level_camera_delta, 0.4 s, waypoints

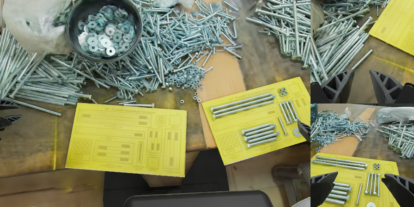R 441 649 179, -32 57 75, 92 1 39, 79. L -404 671 207, 35 86 36, 47 17 -86, 25. Camera 804, 0 94 33, 100 0 0

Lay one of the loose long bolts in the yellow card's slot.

L474526547483553536499
